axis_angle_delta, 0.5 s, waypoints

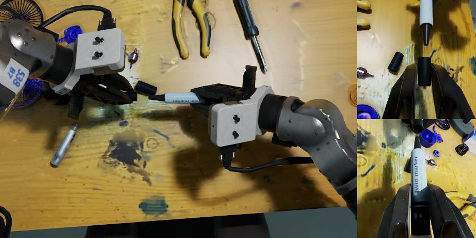R 230 -50 78, 29 80 -52, 91 -6 41, 16. L 242 51 84, -29 -69 -66, -94 6 35, 13. Camera 155 -5 721, 7 -2 -100, -7 -100 2

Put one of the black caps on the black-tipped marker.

right position: 0.3 0.1 0.1; rotation: 0.21 -0.75 -0.63 0.4; gripper: 0.0
left position: 0.0 -0.3 0.0; rotation: -0.99 0.11 0.02 0.8; gripper: 0.0
